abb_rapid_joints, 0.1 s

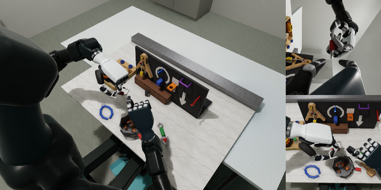R joints -34 -39 47 -16 -64 6 -50, 367 -39 299, 39 90 19, -30 -7 95, 26, tips -6 68 200, 0 112 197, -12 80 139, -35 88 135, -57 99 133. L joints -72 41 -36 -7 -21 -19 -57, 334 32 288, -53 -26 -81, 36 -93 7, 5, tips -14 96 188, -7 154 171, 5 111 123, 28 117 119, 51 127 115. Camera 28 -422 942, 47 43 -77, 67 -74 0
T_ROB_R: MoveAbsJ [-34.4,-39.5,46.9,-16.0,-64.1,5.7,-49.8], vmax, fine, tool0;
T_ROB_R: g_MoveTo 26.5;
T_ROB_R: Set_thumb [-6.1,67.8,200.3];
T_ROB_R: Set_index [0.1,112.4,197.0];
T_ROB_R: Set_middle [-12.1,80.2,138.6];
T_ROB_R: Set_ring [-34.9,88.4,134.7];
T_ROB_R: Set_little [-57.3,99.3,133.3];
T_ROB_L: MoveAbsJ [-71.6,41.3,-36.5,-7.0,-20.9,-18.9,-56.9], vmax, fine, tool0;
T_ROB_L: g_MoveTo 4.6;
T_ROB_L: Set_thumb [-14.5,96.0,187.6];
T_ROB_L: Set_index [-6.9,154.2,171.2];
T_ROB_L: Set_middle [4.9,110.8,123.1];
T_ROB_L: Set_ring [28.0,117.2,118.8];
T_ROB_L: Set_little [51.2,127.4,115.0];

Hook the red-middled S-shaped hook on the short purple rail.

T_ROB_R: MoveAbsJ [-34.7,-38.6,47.0,-18.1,-64.4,7.1,-44.9], vmax, fine, tool0;
T_ROB_R: g_MoveTo 26.2;
T_ROB_R: Set_thumb [-6.0,67.4,200.4];
T_ROB_R: Set_index [0.2,112.9,197.2];
T_ROB_L: g_MoveTo 0.0;
T_ROB_L: Set_thumb [-14.5,95.7,187.5];
